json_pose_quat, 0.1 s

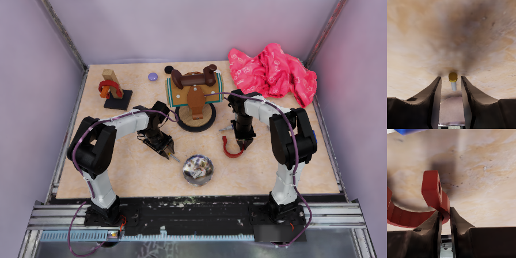R 270 -204 26, -8 -4 -100, 8 -100 3, 12. L 246 105 14, -8 -15 -99, 77 -64 3, 25. Camera -161 -26 951, 49 2 -87, 0 -100 -3
{"right": {"position": [0.270, -0.204, 0.026], "rotation": [0.017, 0.998, 0.038, -0.038], "gripper": 0.012}, "left": {"position": [0.246, 0.105, 0.014], "rotation": [0.049, 0.904, 0.420, -0.068], "gripper": 0.025}}

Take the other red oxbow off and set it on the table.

{"right": {"position": [0.263, -0.207, 0.018], "rotation": [0.015, 0.998, 0.029, -0.060], "gripper": 0.000}, "left": {"position": [0.239, 0.108, 0.040], "rotation": [0.041, 0.903, 0.420, -0.075], "gripper": 0.026}}
